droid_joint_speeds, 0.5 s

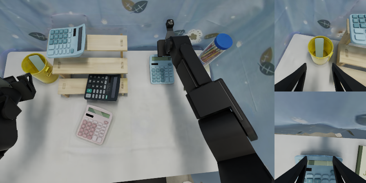R joints -50 13 38 -39 -38 -9 55, 651 -236 84, 43 0 -90, 2 -100 1, 48. L joints 26 -45 -45 105 48 52 -37, 500 307 194, 81 13 -57, 16 -99 1, 49. Camera 296 -26 663, 26 -10 -96, -9 -99 8

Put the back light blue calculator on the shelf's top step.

[-0.03, -0.08, -0.03, 0.26, 0.00, -0.03, -0.43, 0.51, 0.00, 0.00, 0.00, 0.00, 0.00, 0.00, 0.00, 0.50]
